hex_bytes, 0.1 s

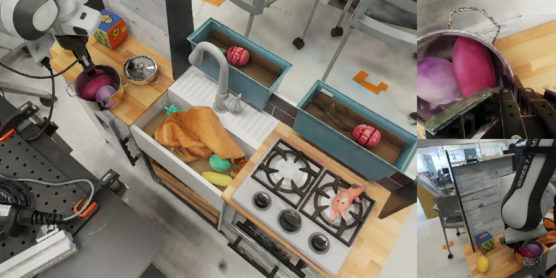R -338 708 571, 1 100 -3, -55 3 84, 8. Camera 766, 0 90 44, 100 0 0

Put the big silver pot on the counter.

7FF7FB7FE800800800C32
